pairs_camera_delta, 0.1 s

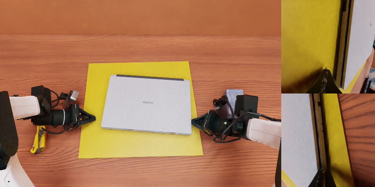R 195 104 768, -66 -1 75, 65 51 57, 0. L -179 92 787, 83 9 55, 53 -44 -73, 0. Camera 753, -1 -47 -88

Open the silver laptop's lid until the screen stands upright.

R: position x=-24 y=+21 z=-3 rotation rx=-2.3 ry=-4.9 rz=+2.0 grip=+2 | L: position x=-4 y=+6 z=+9 rotation rx=-0.2 ry=-1.2 rz=-0.5
